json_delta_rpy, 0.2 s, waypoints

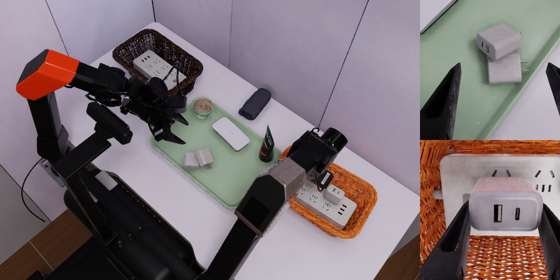R 428 -335 94, 34 3 -94, 9 -100 0, 47. L 262 6 158, 43 -57 -70, -79 -61 0, 65. Camera -163 -492 1115, 40 37 -84, 68 -74 0

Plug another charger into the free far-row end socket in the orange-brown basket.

{"right": {"position": {"x": 0.1, "y": -0.2, "z": -0.4}, "grip": 0.02}, "left": {"position": {"x": -0.1, "y": -0.1, "z": 0.0}, "rotation": {"roll": 0.1, "pitch": 0.0, "yaw": 0.0}, "grip": 0.71}}
